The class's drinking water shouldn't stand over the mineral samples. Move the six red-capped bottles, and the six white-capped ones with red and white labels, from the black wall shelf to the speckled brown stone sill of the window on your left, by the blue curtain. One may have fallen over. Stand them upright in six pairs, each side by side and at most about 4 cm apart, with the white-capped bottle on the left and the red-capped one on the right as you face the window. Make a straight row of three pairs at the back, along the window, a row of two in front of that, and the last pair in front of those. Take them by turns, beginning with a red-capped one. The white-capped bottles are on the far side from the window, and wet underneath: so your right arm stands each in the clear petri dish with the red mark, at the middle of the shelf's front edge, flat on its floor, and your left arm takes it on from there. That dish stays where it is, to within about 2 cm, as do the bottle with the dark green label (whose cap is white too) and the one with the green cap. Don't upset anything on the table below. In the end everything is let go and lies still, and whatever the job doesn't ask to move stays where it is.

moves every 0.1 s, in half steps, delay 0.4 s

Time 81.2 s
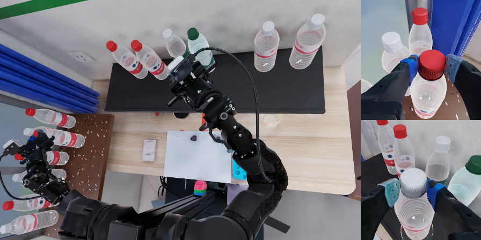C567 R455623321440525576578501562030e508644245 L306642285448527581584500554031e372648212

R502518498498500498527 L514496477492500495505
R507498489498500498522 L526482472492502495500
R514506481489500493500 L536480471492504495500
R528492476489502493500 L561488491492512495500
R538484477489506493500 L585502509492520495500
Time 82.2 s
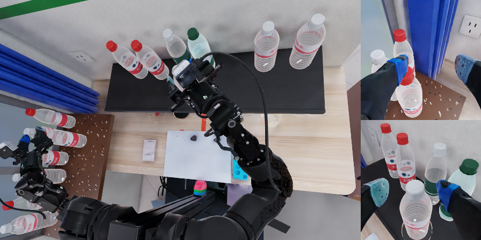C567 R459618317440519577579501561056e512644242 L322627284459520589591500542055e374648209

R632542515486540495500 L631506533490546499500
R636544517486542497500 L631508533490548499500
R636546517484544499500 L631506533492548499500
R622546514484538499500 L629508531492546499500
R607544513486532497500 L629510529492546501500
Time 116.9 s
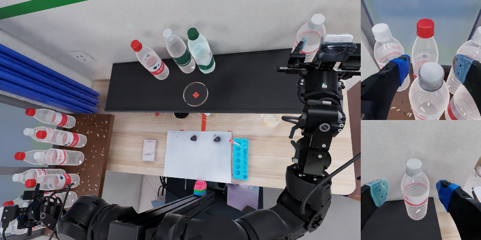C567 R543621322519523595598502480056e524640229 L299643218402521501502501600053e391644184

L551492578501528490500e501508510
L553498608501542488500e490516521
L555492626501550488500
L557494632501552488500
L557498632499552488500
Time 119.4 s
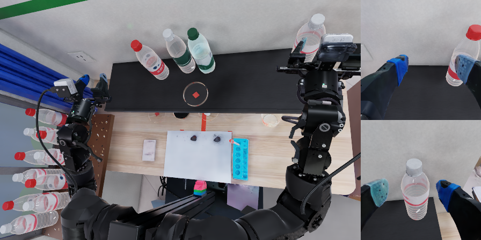C567 R543621322519523595598502480056e524640229 L394619324511522597599503488055e369641237

L536518517490508499500
L520516504492506499500
L512516499492504499500
L512518499492504499500
L512518499490504499500
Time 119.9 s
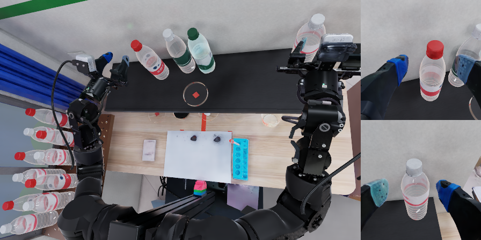C567 R543621322519523595598502480056e524640229 L412619336534523591593502464055e376640250

L514518499490504499500
L512510499494504499500
L508506499
L502504500
hold
hold
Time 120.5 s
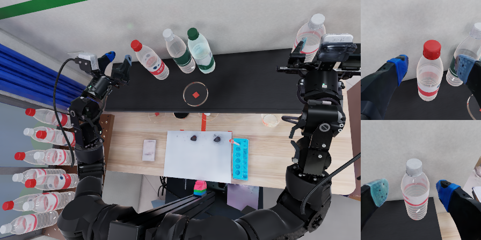C567 R543621322519523595598502480056e524640229 L413620336536525590593501463055e377640251

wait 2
L509510513
L516520527
L524532544
L527536558
L522530552500500500493
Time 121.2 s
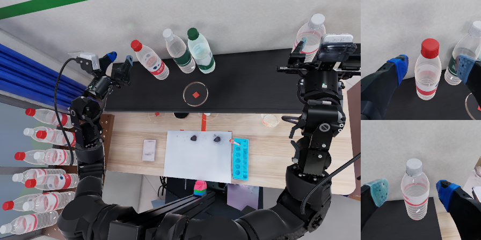C567 R543621322519523595598502480056e524640229 L414621337536526589593500462055e378640252

L515518541500500500493
L504506522500498502460
L501500508500498502460
L498498500502498500464
L498498500502500500470
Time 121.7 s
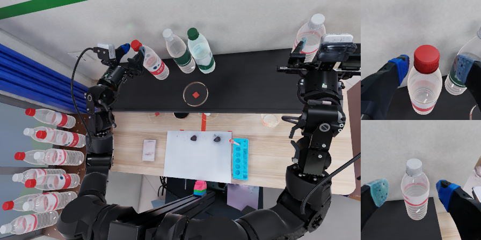C567 R543621322519523595598502480056e524640229 L420628348537526589592499461052e384640257

L498486500504500498470
L498472500508500497470
L500460500508500497490
L498442500510500497490
L498438502510500497490
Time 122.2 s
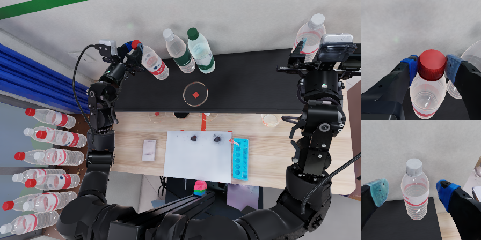C567 R543621322519523595598502480056e524640229 L421629349537526589592500462031e385639259

L498434504512498495490
L498444502508498497490
L500458502504500498490
L500462502508500497490
L500464504510500495490
L500466502510500495490
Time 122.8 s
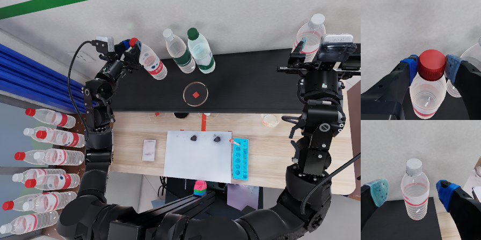C567 R543621322519523595598502480056e524640229 L420625349536530588592501462031e385637260

L500466502512500495490
L500464502512500495490
L498468502510500497490
L498480502
L498492500
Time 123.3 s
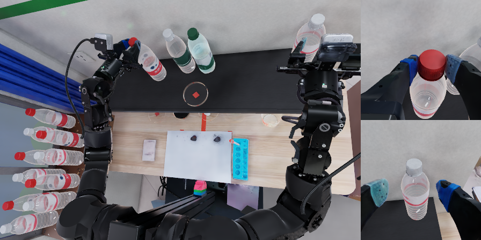C567 R543621322519523595598502480056e524640229 L421624349536532588592500462031e386636261

hold
hold
hold
hold
hold
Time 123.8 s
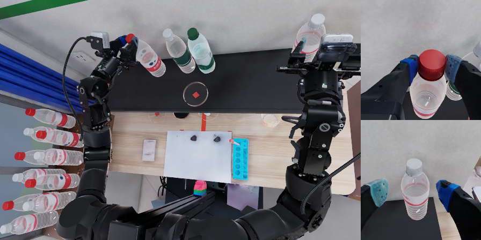C567 R543621322519523595598502480056e524640229 L421620349537527589592501462031e385635262

R503510518 L487502487
R505520536 L474502476500498500490
R507532564 L444504453498494500490
R509536582 L424504436498492500490
R508532570498500500493 L407504419498490502490
R508518551498500502493 L400504412500488502490
R506502528502500502460 L398504408498486504490
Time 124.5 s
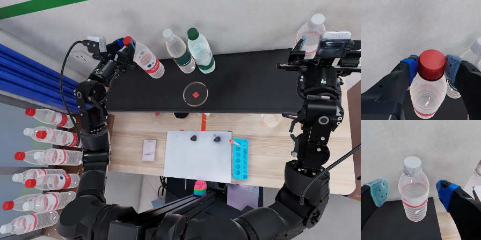C567 R544625327520524595598501479056e523639232 L418620346537526589592500462031e382637258

R503496510502500500460 L398506408498486504490
R500496502500500498465 L398504408498484502490
R500496500500500500470 L396506408498480502490
R500474500504500500470 L396506408498476502490
R500452502508500499470 L396508408498472500490
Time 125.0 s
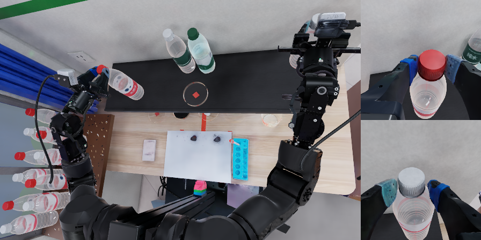C567 R546631339519524595598502480033e520637242 L394619325529526592596499470031e368640238

R494428501510498497490 L400520410496466500490
R488400499514496497490 L400528410496460500490
R463398495516490497490 L402542412496454500490
R441412491516486497490 L402552414496450500490
R412444485512476499490 L406558413496448498490
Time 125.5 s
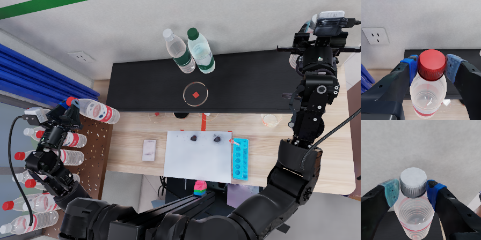C567 R545631339519528594598501480030e520636242 L368619302509525596600500491031e370645217

R394466481508472499490 L408556413498448498490
R386472475508470499490 L415546419498450500490e549504458
R382470476510468499490 L417538425498454500490e531496461
R384466476512468501490 L439534443496468498490
R384468476512468501490 L456536457496476498490
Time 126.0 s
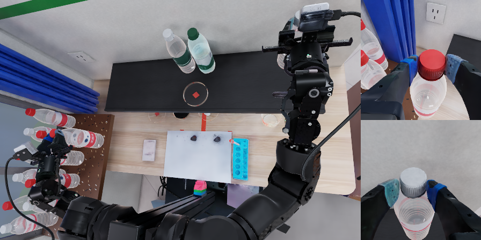C567 R532621336507529596600501492030e520636242 L343630279467526591594499535031e385653204

R382468476512468501490 L480534480498490498490
R382468476512466501490 L491536493e510490475
R384468476510466503490 L500524502e500486472
R384470476510466503490 L502514502
R381472474512466503490 L500508500
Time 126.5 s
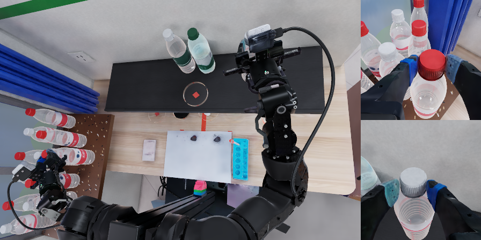C567 R503622330481530593598501520030e517641241 L327638264440526575578500563031e393654199

R381470474514466503490 L502504502
R390482475512470505490 L502504502e490486479
R398496476512472505490 L502504502e490482475
R420494483512478505490 L502504502
R443488487508484505490
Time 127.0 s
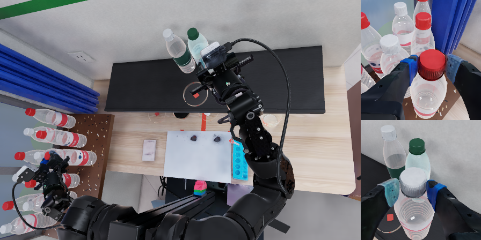C567 R475623325455531584589502546030e511643243 L326641264439526575578499563031e394653196

R471476494511492507490
R488470501511498507490 Le493490489
R496470502510500505490 Le493490489
R496470502510500505490
R494470501510498505490
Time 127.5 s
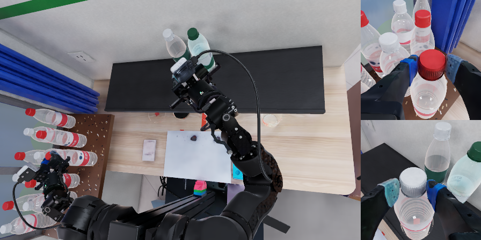C567 R456627320440531574578502562030e506646244 L327642264440527575578500563031e394651193

R494470501510498505490
R496474500508500505490
R498480500506500503490
R498488500
R500494500
